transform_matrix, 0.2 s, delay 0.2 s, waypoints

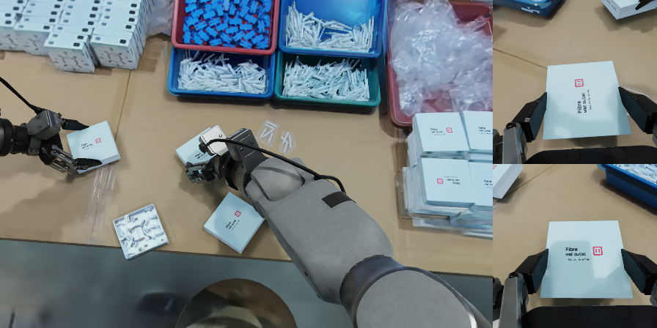R 615 -35 30, 40 58 -71, 82 -57 -1, 84. L 566 192 30, 45 -54 -71, -77 -64 0, 84. Camera 240 -239 852, 41 12 -90, 28 -96 0
right matrix: 0.411 0.820 0.397 0.615 0.581 -0.572 0.580 -0.035 0.703 -0.008 -0.711 0.030; gripper: 0.084
left matrix: 0.453 -0.768 0.453 0.566 -0.544 -0.640 -0.543 0.192 0.707 0.000 -0.708 0.030; gripper: 0.084

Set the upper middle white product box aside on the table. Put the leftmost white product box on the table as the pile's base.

right matrix: 0.409 0.821 0.398 0.617 0.580 -0.571 0.581 -0.032 0.705 -0.007 -0.709 0.028; gripper: 0.044
left matrix: 0.449 -0.775 0.445 0.563 -0.547 -0.632 -0.549 0.197 0.707 0.003 -0.707 0.029; gripper: 0.043
